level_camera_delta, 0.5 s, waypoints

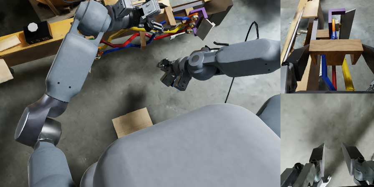R 86 1074 307, -42 88 24, -78 -48 39, 28. L 104 818 416, 82 50 28, 29 5 -95, 72. Camera 1206, 0 98 17, 100 0 0

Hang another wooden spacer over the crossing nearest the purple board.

R500500500500500500499 L502503502496501500459
